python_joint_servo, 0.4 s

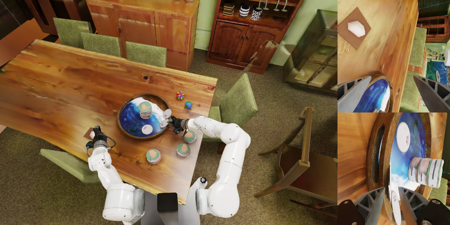R joints 7 -65 -54 -74 7 -16 -11, 583 8 70, 42 68 -60, 29 53 80, 21. L joints -87 91 53 -127 -101 15 59, 464 451 197, 85 31 -43, 40 15 90, 68. Camera -117 -8 1259, 56 1 -83, -1 -100 -2
right.servo_j([0.124, -1.134, -0.940, -1.286, 0.121, -0.285, -0.192])
right.gripper.move(0.021)
left.servo_j([-1.515, 1.597, 0.917, -2.222, -1.762, 0.253, 1.030])
left.gripper.move(0.068)

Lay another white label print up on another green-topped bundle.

right.servo_j([0.100, -1.156, -0.932, -1.250, 0.127, -0.290, -0.196])
right.gripper.move(0.000)
left.gripper.move(0.069)
